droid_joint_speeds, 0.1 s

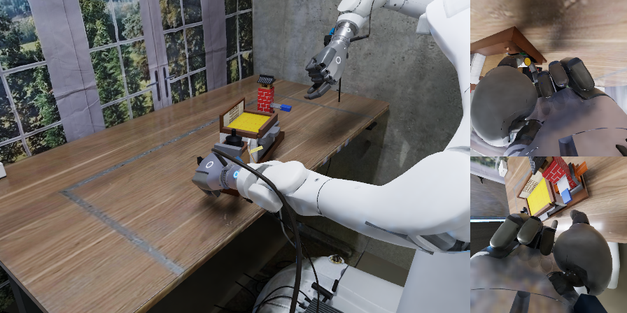R joints -46 -73 -5 -134 -109 62 -41, 392 -153 187, 70 16 -69, 24 -97 2, 35, tips -71 -138 230, -68 -182 230, -38 -144 129, -10 -143 128, 2 -156 117. L joints 88 52 5 -117 17 7 10, 437 218 44, 22 -54 -81, 92 39 -1, 15, tips -59 152 219, -60 176 221, -30 148 125, -9 148 127, 6 160 114. Camera -58 863 550, 51 -71 -48, -81 -58 0

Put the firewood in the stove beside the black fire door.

[0.00, 0.00, 0.00, 0.00, 0.00, 0.00, 0.00, 0.62, 0.000, 0.000, 0.000, 0.000, 0.000, 0.000, 0.000, 0.000, 0.000, 0.000, 0.000, 0.000, 0.000, 0.000, 0.000, -0.19, -0.08, 0.20, 0.00, 0.10, 0.11, -0.01, 1.00, 0.000, 0.000, 0.000, 0.000, 0.000, 0.000, 0.000, 0.000, 0.000, 0.000, 0.000, 0.000, 0.000, 0.000, 0.000]
